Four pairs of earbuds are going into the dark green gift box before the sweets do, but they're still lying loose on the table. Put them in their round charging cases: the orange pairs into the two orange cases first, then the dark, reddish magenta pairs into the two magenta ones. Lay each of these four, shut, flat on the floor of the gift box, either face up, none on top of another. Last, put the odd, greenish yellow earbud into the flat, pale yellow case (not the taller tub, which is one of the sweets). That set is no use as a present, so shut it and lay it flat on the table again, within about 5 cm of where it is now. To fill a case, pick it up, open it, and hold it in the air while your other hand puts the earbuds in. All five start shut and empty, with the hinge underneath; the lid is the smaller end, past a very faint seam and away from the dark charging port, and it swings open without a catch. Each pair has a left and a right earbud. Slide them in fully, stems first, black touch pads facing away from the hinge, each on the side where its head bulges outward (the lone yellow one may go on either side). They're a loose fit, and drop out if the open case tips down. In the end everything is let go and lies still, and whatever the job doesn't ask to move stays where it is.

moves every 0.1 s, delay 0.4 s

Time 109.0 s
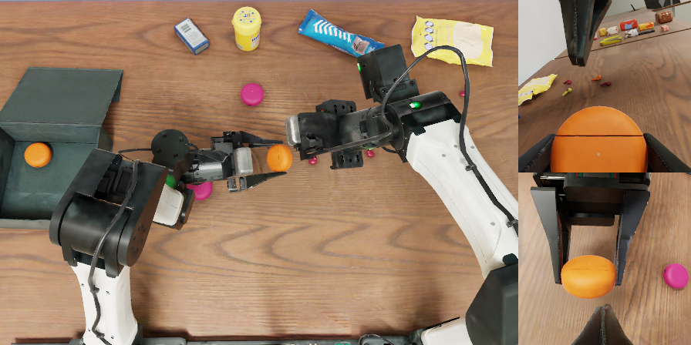C571 R515684328434574512489474596000 L510695327599499511510525404049

R503513499497501497500
R503513499497501498500
R503513499497500498500
R503513499497500498500
R502513498497500498500
R502512498497501498500
R502512498497501498500
R502512498497501498500
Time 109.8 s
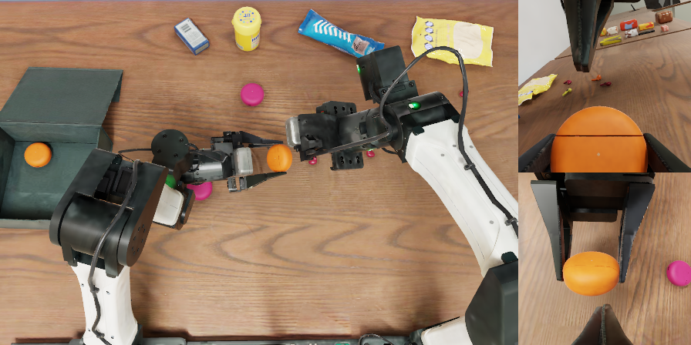C571 R515685328435575512489475596000 L510695327599499511510525404049

R502512498497500498500
R502512498497500498500
R502511499497500498500
R502509499498501498500
R502509499498501498500
R502509499
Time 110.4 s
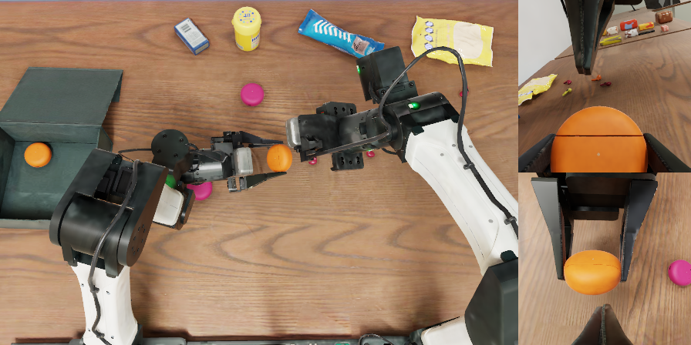C571 R515686328435575512489475596000 L510695327599499511510525404049

R502508499
R497485499503501498500
R491462500507502498500
R473465498507504496500
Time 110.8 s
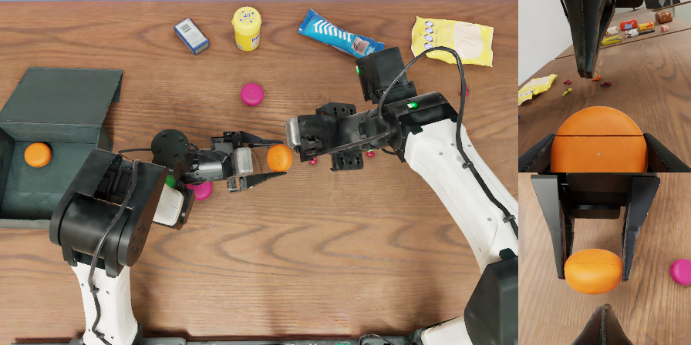C571 R515686328436576511489476596000 L510695327599499511510525404049

R455471497508505495500
R468498492500506494500
R490519493494507493500
R504518500495507495500
R504516500496505496500
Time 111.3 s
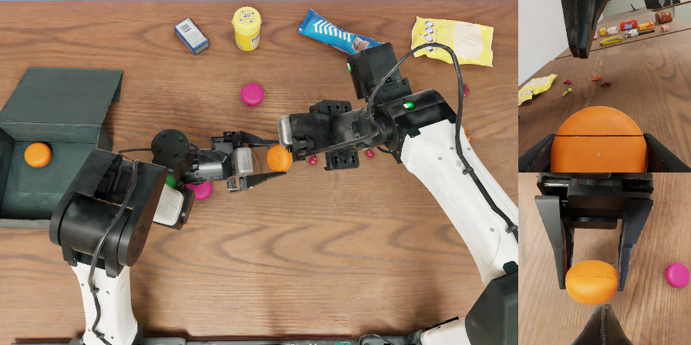C571 R510681326438577513487473596000 L510695327599499511510525404049

R502511501498503497500
R501508502499502498500
R500508501
R500508501
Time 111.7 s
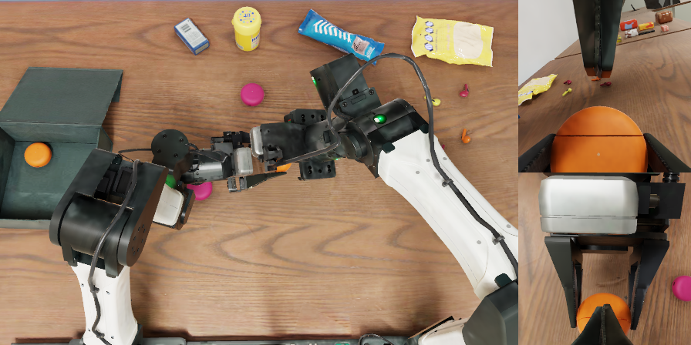C571 R505682323442580513489476596000 L510695327599499511510525404049

R500508501
R500508501
R500508501
R500508501
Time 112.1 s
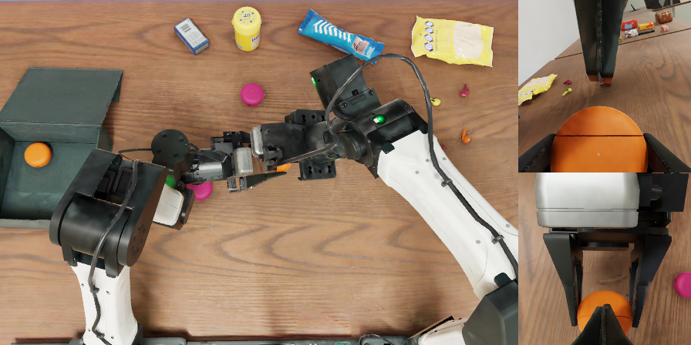C571 R505683323443581514489476597000 L510695326599499511510525404049

R500508501
R501507500
R501504500
hold
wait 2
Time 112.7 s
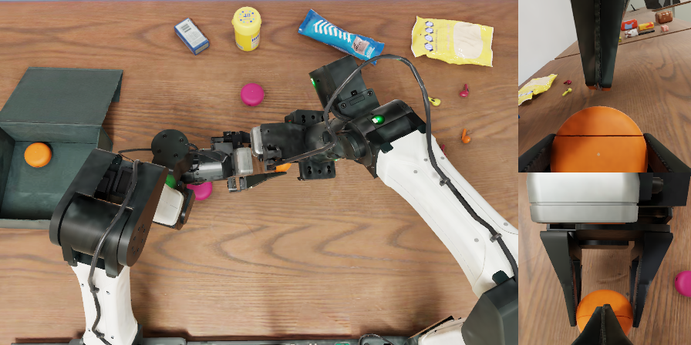C571 R505684323444581514490477597000 L510695326599499511510525404049

R498505502500500502500
R497510503499499505500
R497515502498498507500
R496516500497497508500
R496514500497496509500
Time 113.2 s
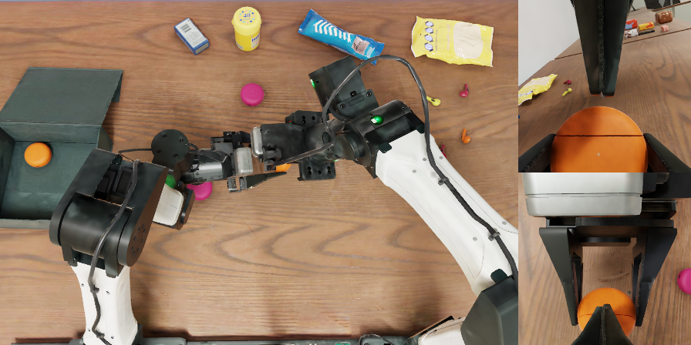C571 R505685324444582514491477597000 L510695326599499511510525404049

R495512500498496510500
R501508499498496507500
R509508498497497503500
R514508499497498502500
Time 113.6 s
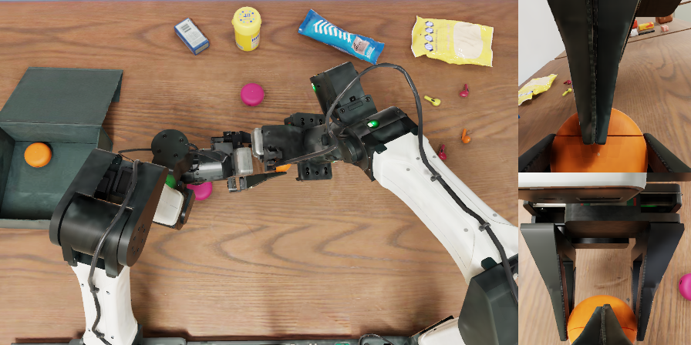C571 R504689325440579514491476597000 L510695326599499511510525404049

R518508500498498501500
R520509500498498501500
R522509500
R522512501499500497500
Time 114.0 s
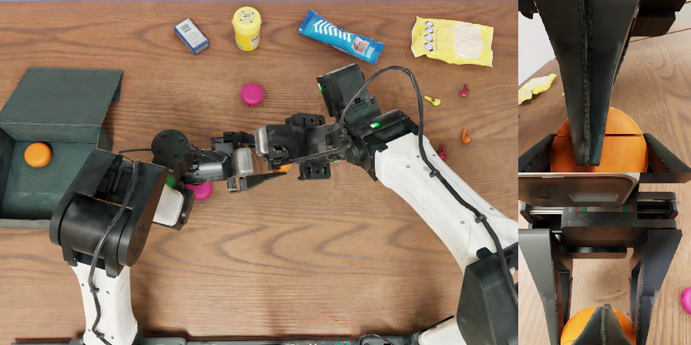C571 R503690326432573512491476597000 L510695326599499511510525404049

R522515502500501494500
R518517501500502491500
R513513501501501490500
R510510501501501491500
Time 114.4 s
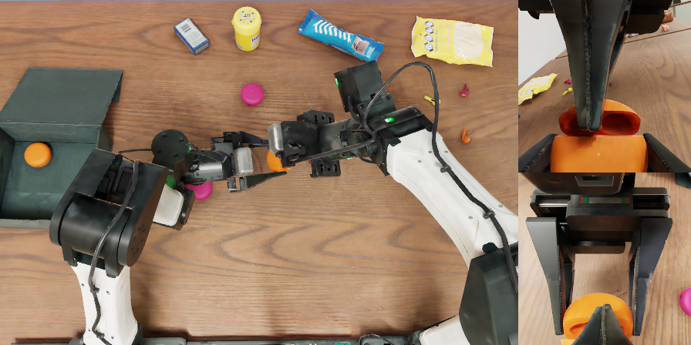C571 R507689326428569509490477597000 L510695327599499511511525404049

R510509502501501492500
R509489506506501494500
R508469511510502495500
R511462509510502496500
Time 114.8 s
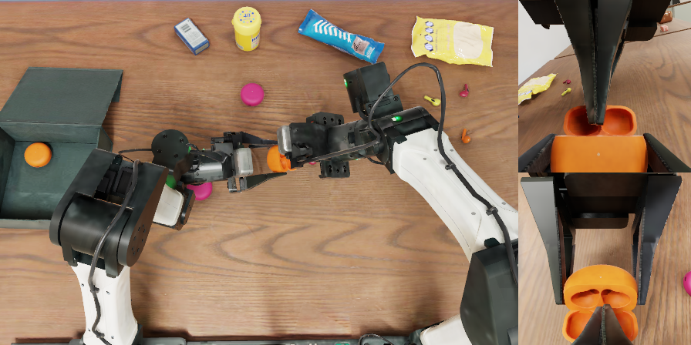C571 R511692327431572510491478597000 L510695326599499510510525404049

R513455506511501497500
R511476499505500498500
R507497495500499498500
R504503496
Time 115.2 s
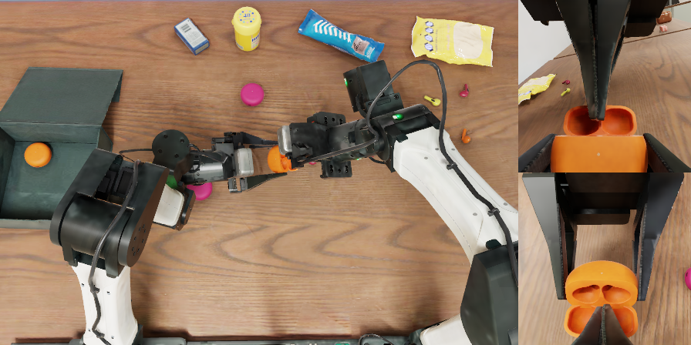C571 R512691327434575510491478597000 L511695326599499510510525404049

R503502497
R503502497
R503502497
R503502497
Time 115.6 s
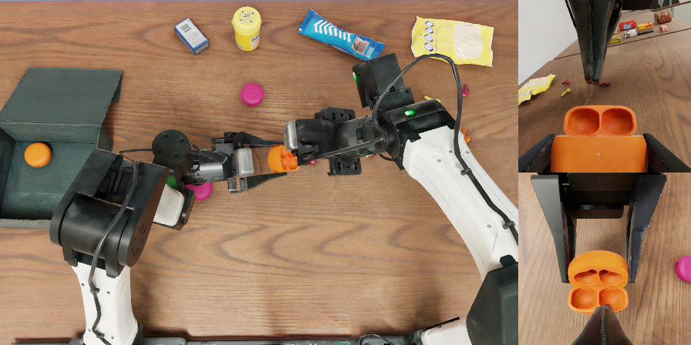C571 R515687326437576512491477597000 L511695326599499510510525404049

R503501498
R503501498
R502501498
R501500498
R501500498
R501500499
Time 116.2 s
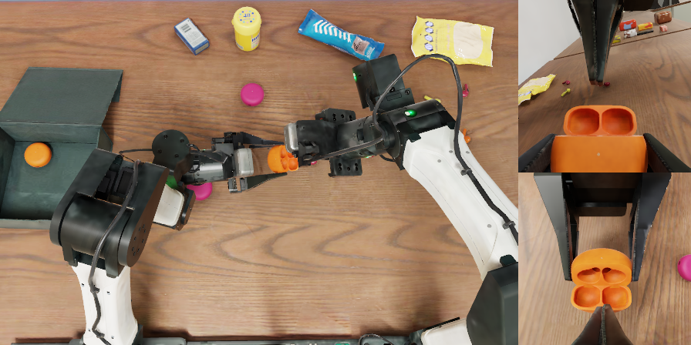C571 R515688326437577512491477597000 L511695326599499510510525404049

R501500499
hold
hold
R501500499
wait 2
R511493503501506502500
R521486506501511504500
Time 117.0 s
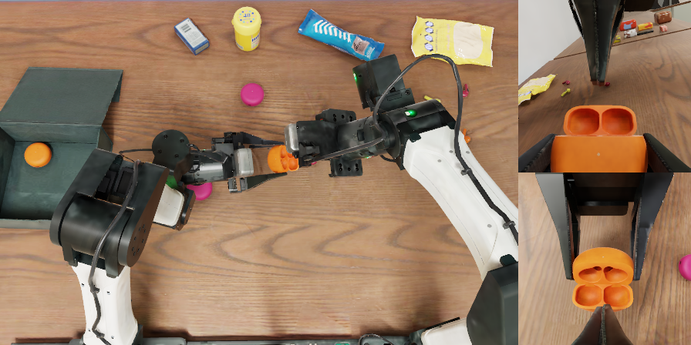C571 R515688326437577511490478597000 L511695326599499510510525404049

R530493513499522506530
R530496520498531509530
R528506522495537512517
R528514522491540513500
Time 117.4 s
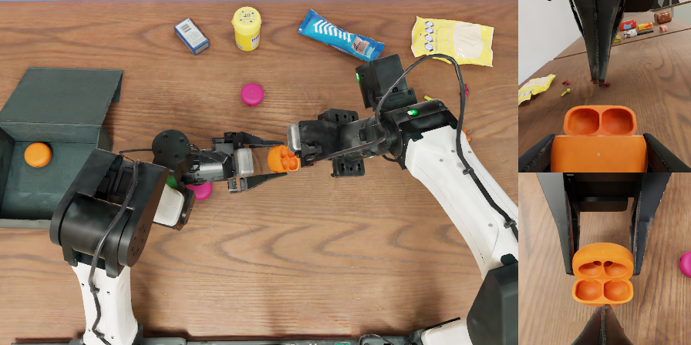C571 R518689326438577512493479597000 L511695326599499510510525404049

R527523523489541514500
R526527524490543514500
R524532524490543515500
R524539523489544515500
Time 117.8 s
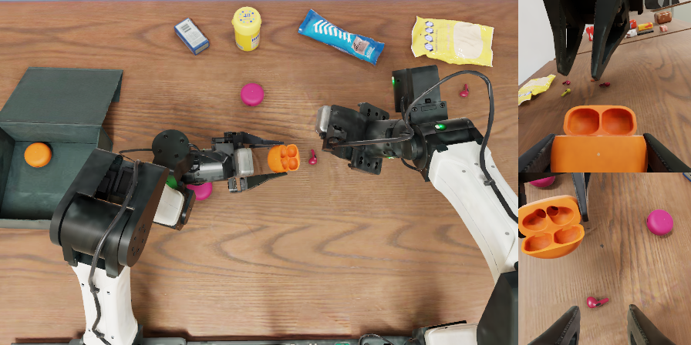C571 R528691334439572531523479595029 L511695326599499510510525404049

R522545524490543515500
R519547525492542514500
R510531528495530511500
R502514531499519508500
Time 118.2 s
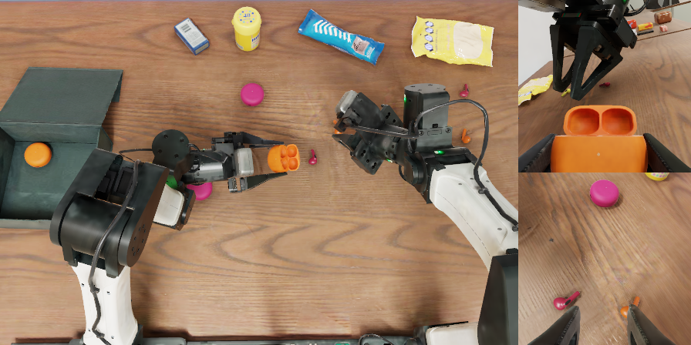C571 R535700343446565553561486578029 L511695326599499510510525404049

R499507516500510504500
R498506504499506502500
R498502500499503501500
R498500500
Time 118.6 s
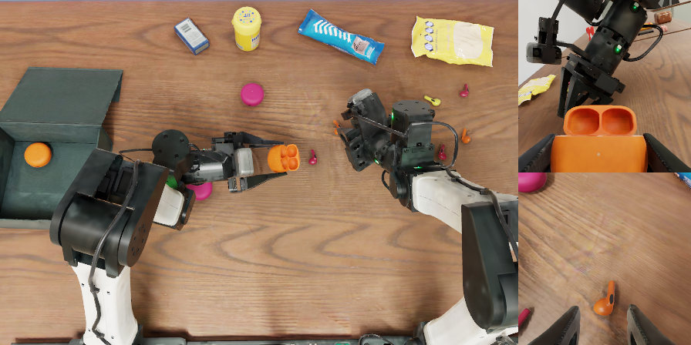C571 R540714352461564566585499552029 L511695326599499510510525404049

R497500500
R497499500
R497499500
R497499500
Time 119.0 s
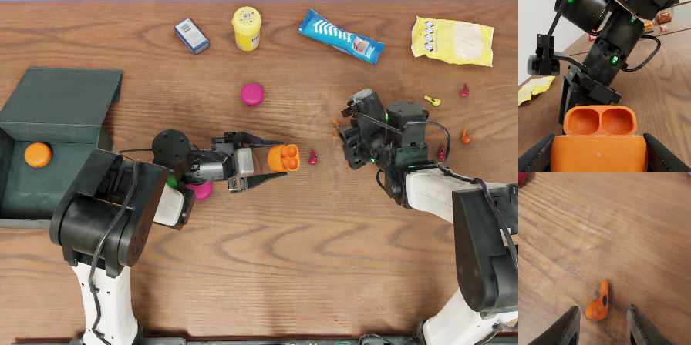C571 R541717353463565567588501548029 L511695326599499510510525404049

R497499500
R497499500
hold
hold
R500498501
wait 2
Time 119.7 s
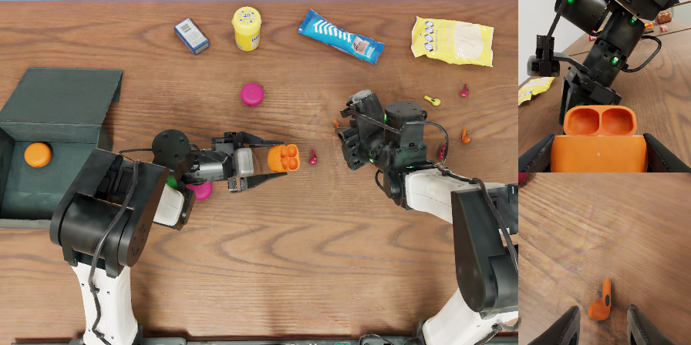C571 R540717353463565567588501547029 L511695326599499510510525404049

R498507501501501501500
R496514501
R495521501
R496523501
R497516504
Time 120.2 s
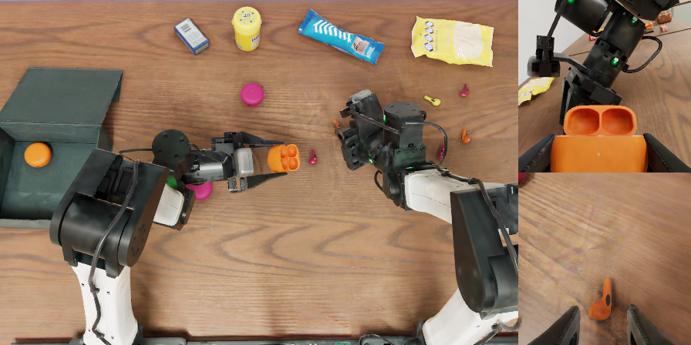C571 R540717353464564568589501546029 L511695326599499510510525404049

R498510505
R498504505
R499500505
R499500505
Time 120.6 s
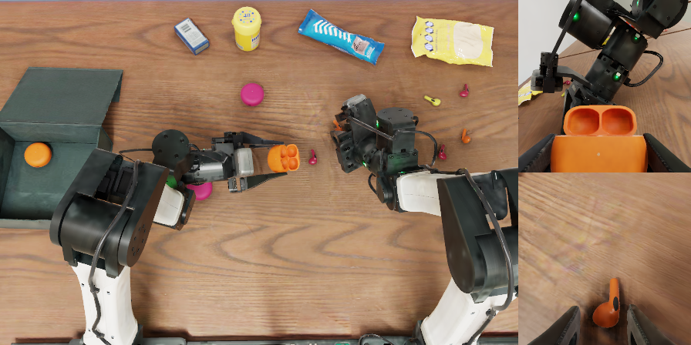C571 R539722353463564568589502546029 L511695326599499510510525404049

R499500505
R499500505
R499500505
R499500505
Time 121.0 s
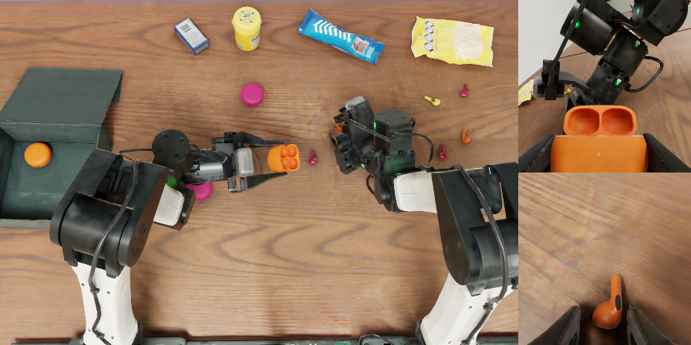C571 R538725354463564568589502546029 L511695326599499510510525404049

R499500504
R499500503
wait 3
R500500501500500500495
R500500500500500500495
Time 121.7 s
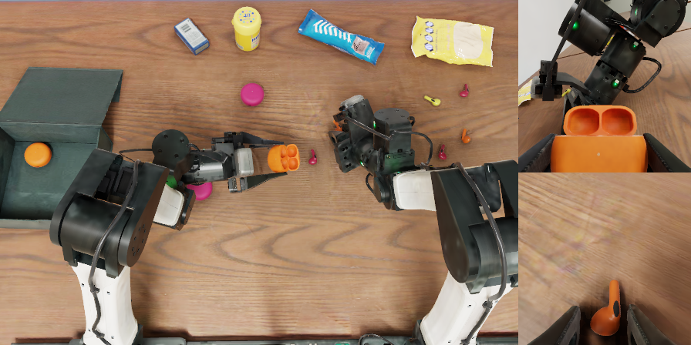C571 R538725354463564568589502546029 L511695326599499510510525404049

R500500500500500500491
R500500500500500500491
R500500500500500500491
R501500500500500500492
R502500500500500499493
R502500500501500499493
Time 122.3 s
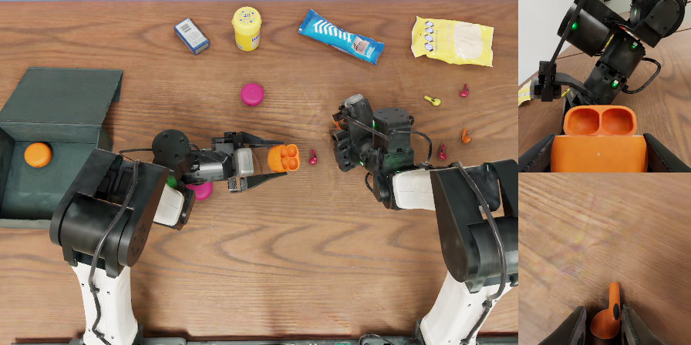C571 R538725355463564568589502546020 L511695326599499510510525404049

R502500500501500499495
R502500500500500499506
R499470506504498499500
R496439513508496499500
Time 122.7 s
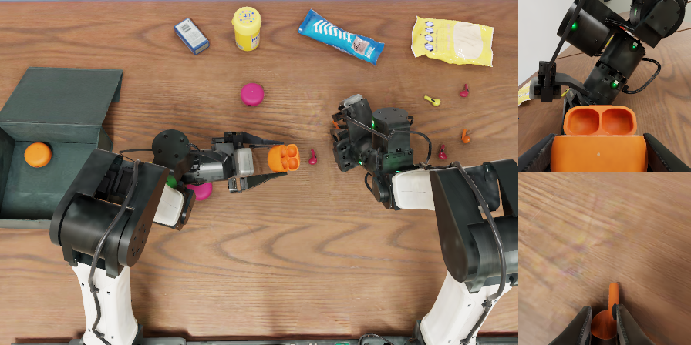C571 R538725355463564568589502546015 L511695326599499510510525404049

R493424505506485493500
R490414500507475488500
R487418491507466484500
R484426485507461483500
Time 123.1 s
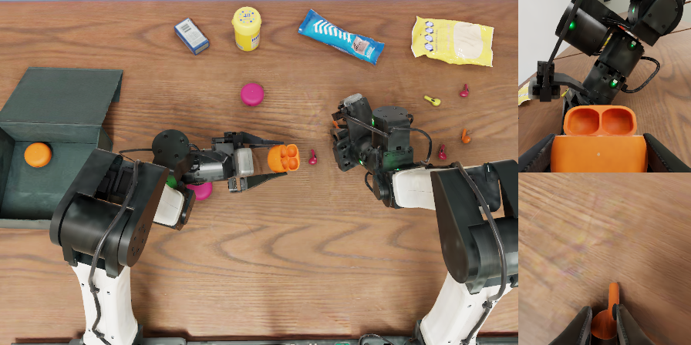C571 R538724354463566566589503546015 L511695326599499510510525404049

R483432481509459482500
R483433480511458481500
R480434478514458481500
R479435477515457482500
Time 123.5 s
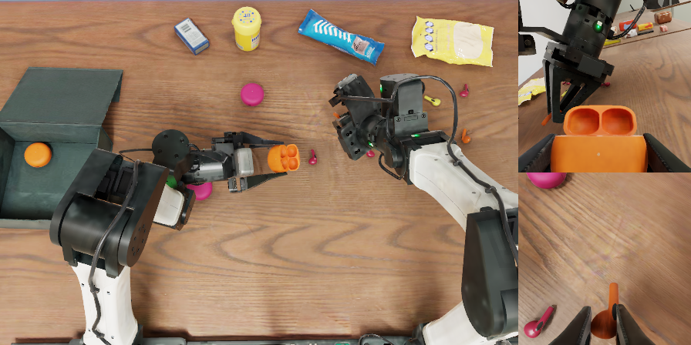C571 R536708351461575553580499560015 L511695326599499510510525404049

R480439474517458481500
R481442474518459481500
R475456473519463483500
R469468475518466485500
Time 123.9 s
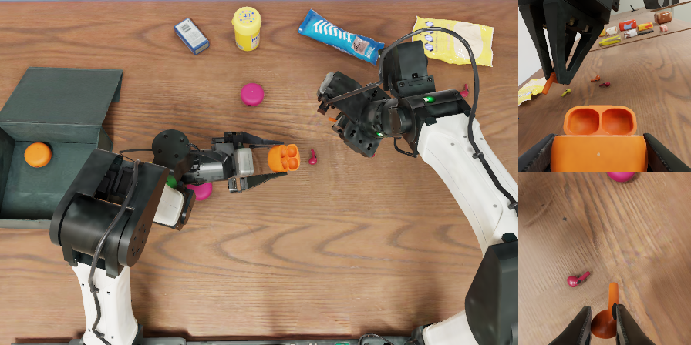C571 R531691341459586531545489589015 L511695326599499510510525404049

R477504479509477488500
R487531486501487491500
R498531493499495495500
R503522494497498496500
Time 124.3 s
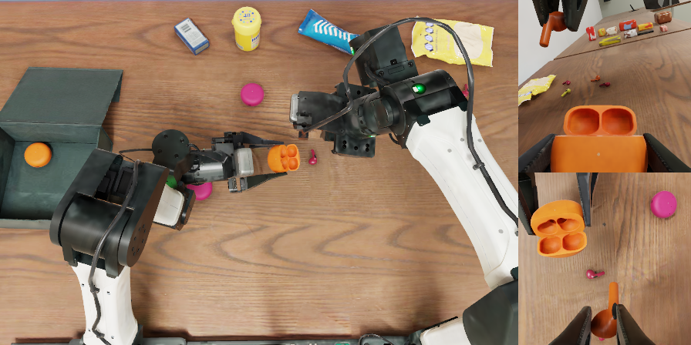C571 R523679331464590524502476597015 L511695326599499510510525404049

R502508495
R501502496
R501502496
R501502496
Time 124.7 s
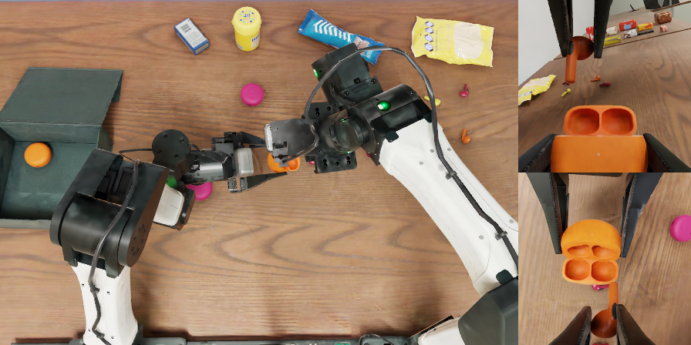C571 R517684327469592522486473595015 L511695326599499510510525404049

R500502496
R501502496
R501502496
R500502496
R500501496
R501501496
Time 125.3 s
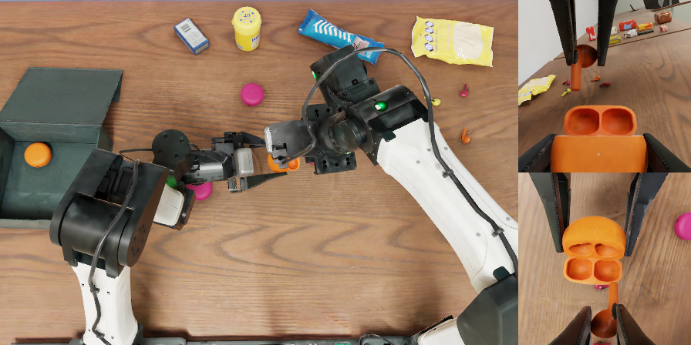C571 R518685327470593521486474595015 L511695326599499510510525404049

R500501496
R500501496
R500501496
R501501496
R501501496
R500500497
R500500497
R500500497
R500499497
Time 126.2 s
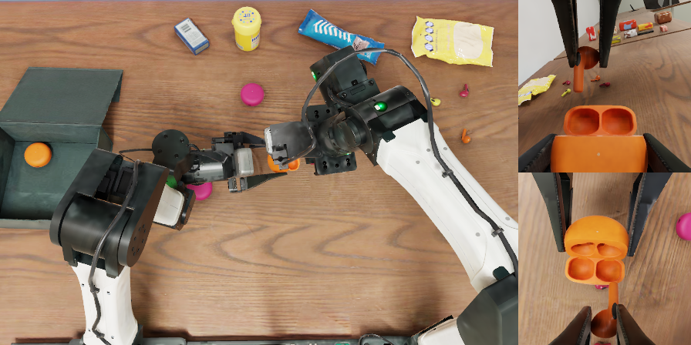C571 R518686327470593521485474595015 L511695326599499510510525404049

R500499498
R500499498
R500499498
R500499498
R498501497500500501500
R495502496499501502500
R493504495499502502500
R492505495499503502500
R493506495498504502500
R493505496498504503500
R496503497499504502500
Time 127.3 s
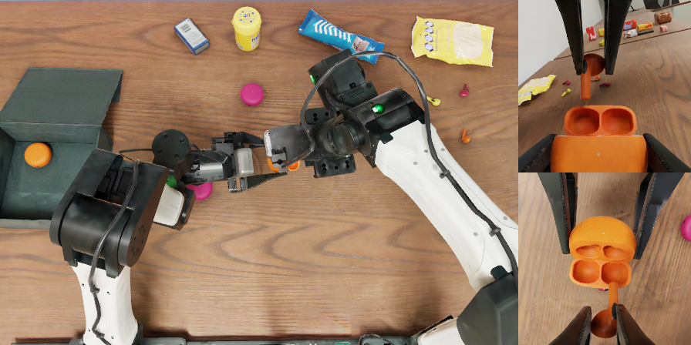C571 R517687326470593520484475595015 L511695326599499510510525404049

R498501497499503502500
R498499498
R499498499
R499497499
